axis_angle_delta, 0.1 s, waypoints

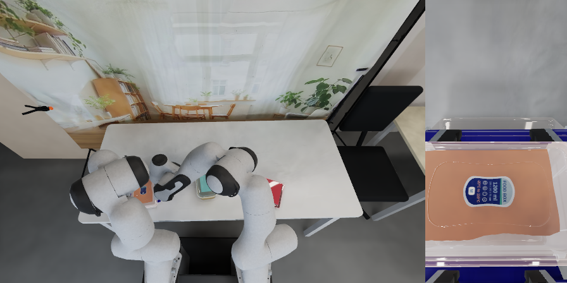R 342 291 99, -4 25 -97, 99 16 0, 49. L 306 460 92, 3 -15 -99, 98 17 0, 50. Camera -148 -40 1255, 57 2 -82, 2 -100 -1

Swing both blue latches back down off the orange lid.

right position: 0.0 -1.1 0.3; rotation: -0.98 -0.03 0.22 0.6; gripper: 5.0
left position: 0.4 -0.4 0.4; rotation: -0.98 -0.03 -0.17 1.0; gripper: 5.0
